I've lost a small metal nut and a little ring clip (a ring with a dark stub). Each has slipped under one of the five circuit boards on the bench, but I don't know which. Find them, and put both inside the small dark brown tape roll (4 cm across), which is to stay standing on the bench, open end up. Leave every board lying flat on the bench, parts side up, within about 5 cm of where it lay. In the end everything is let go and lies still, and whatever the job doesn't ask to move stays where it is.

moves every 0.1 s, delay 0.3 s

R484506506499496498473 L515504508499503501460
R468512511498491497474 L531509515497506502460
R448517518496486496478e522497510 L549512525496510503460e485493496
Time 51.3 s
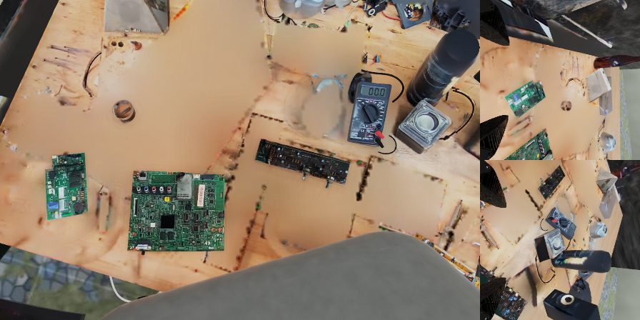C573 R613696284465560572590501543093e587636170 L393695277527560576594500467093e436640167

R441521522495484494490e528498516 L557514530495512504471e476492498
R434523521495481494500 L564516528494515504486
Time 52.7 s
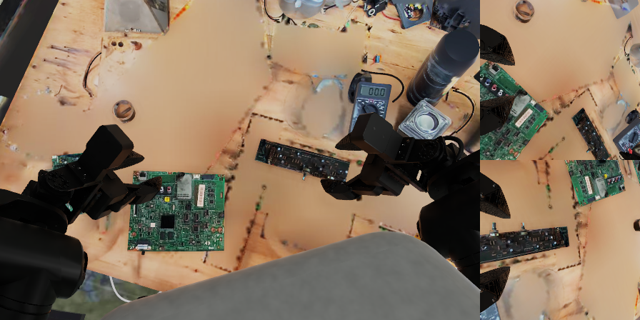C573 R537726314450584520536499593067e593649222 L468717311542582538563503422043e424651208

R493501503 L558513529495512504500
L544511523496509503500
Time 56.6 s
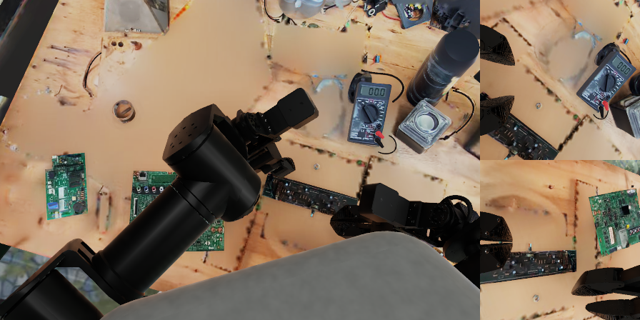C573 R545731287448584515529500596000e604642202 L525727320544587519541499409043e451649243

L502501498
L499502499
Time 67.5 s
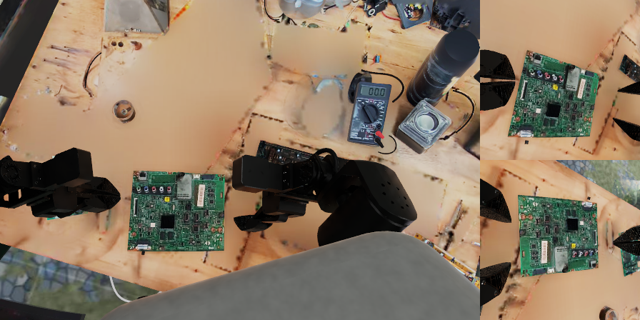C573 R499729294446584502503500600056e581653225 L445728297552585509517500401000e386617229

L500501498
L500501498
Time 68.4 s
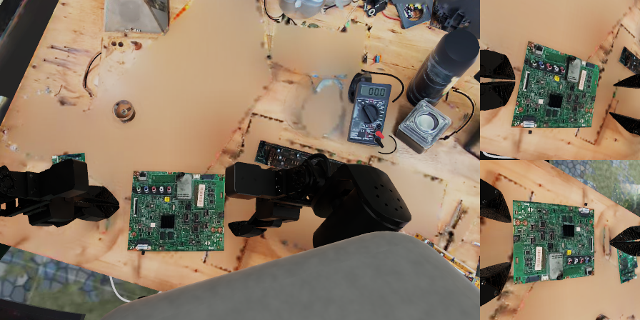C573 R497729292445584501501500600056e582653226 L445728294553585508516499401000e385616228

R500509501 L500506500
R500518501 L500511500
R499522499 L502517500
R498520499 L503519500
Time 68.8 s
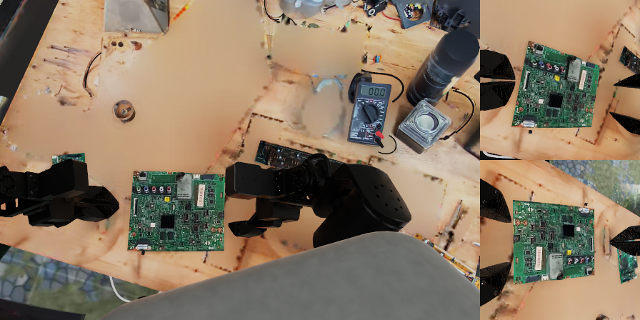C573 R497729292445584501501499600056e582653226 L445728294553585508516499401000e386616228

R496513499 L504514500
R495508499 L504509500
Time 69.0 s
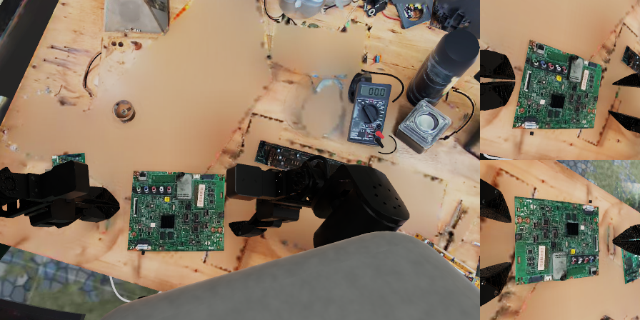C573 R497733292445584501501499600056e581653226 L445731294553585508516500401000e387618228

R491503499e499499509 L507504501
R491501499e499498510 L509502501
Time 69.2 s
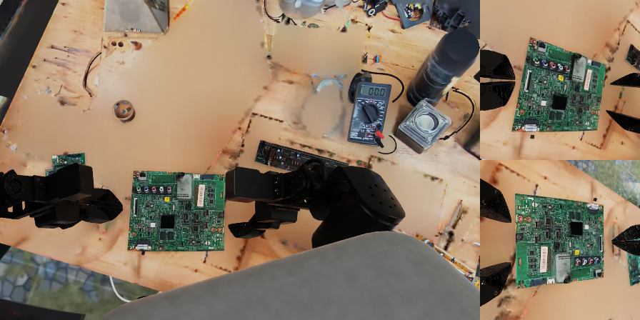C573 R497738292446584501501500600056e580653227 L446735294553585508516499401000e388620229

R492500500 L510500501
R491500500 L512499501
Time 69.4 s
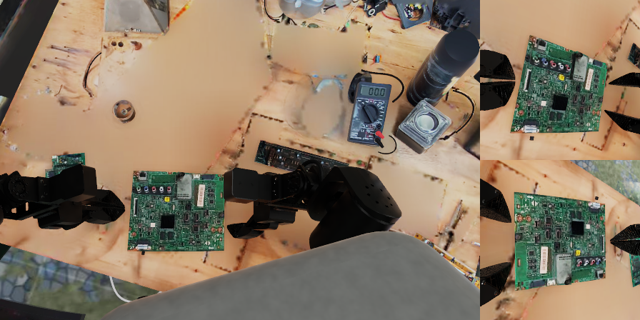C573 R496738292445584501502500600056e579653228 L446735294553585508516499401000e389621229

R491499499 L509498501
R493498500 L508497501
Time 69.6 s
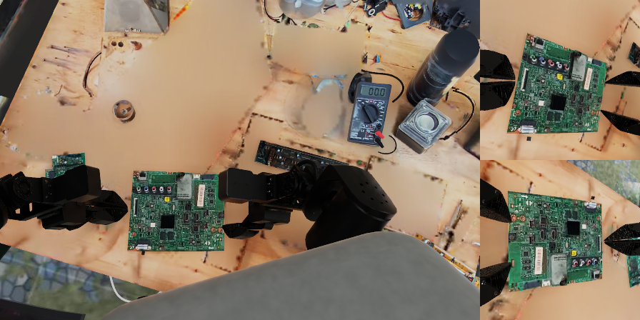C573 R494738292445584501501500600056e579653229 L448736294552585508516499401000e389622229

R493498499 L508497501
R493498499e500499505 L507497501
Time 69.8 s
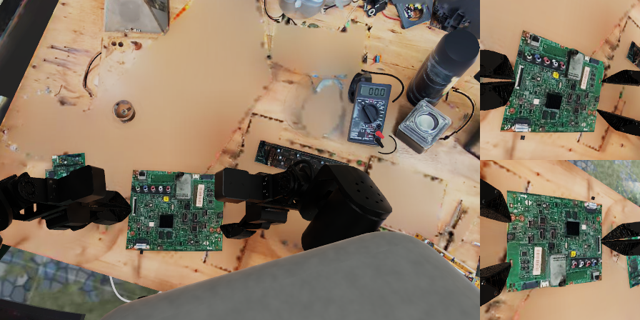C573 R493738292446584501502500600056e578653230 L449736294552585508516499401000e389622229

R493497499e501499505 L507497501
R494497499 L508497501
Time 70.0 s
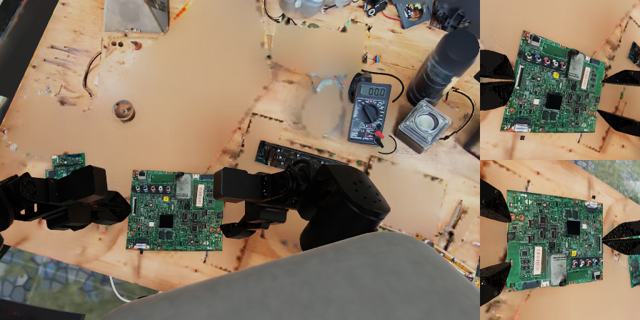C573 R493739292446584501502500600056e578653230 L449736294551586508517499401000e389622229

R494497499 L508497501
R494497499 L508497501
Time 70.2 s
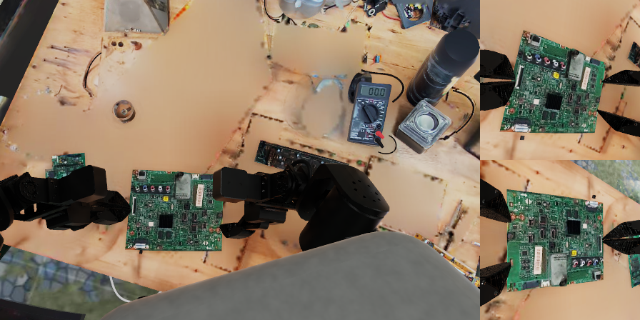C573 R493739292446584501502500600056e579653231 L449736294551586508517499401000e389622229

R495497499 L507498500
R495497499 L507498500
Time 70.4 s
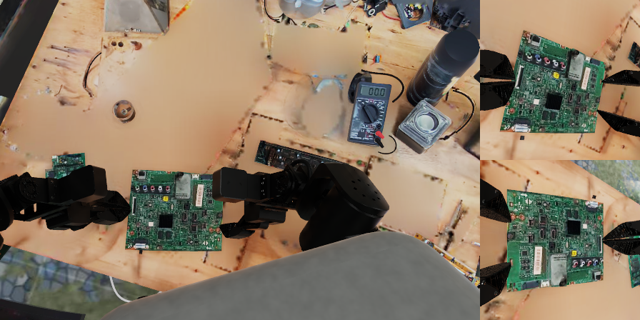C573 R493739292447584501502500600056e579652231 L449736294551586508517499401000e389622229

R495497499 L507498500
R495497499 L507498500
R495497499 L507498500
R495497499 L507498500
R495497499 L507498500
R493496499 L509497500
R492495499 L510496500
R492488499 L511489500
R492482499 L510483500
R503482499 L521486501
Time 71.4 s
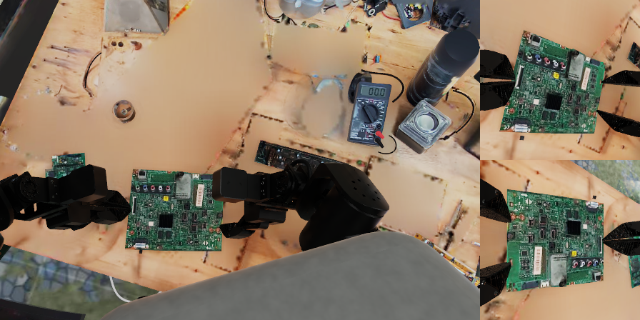C573 R493739292447585501502500600056e579652231 L449736294551586508517499401000e389622229

R515487498e522495499 L533491500
R529493498e529493496 L547496499
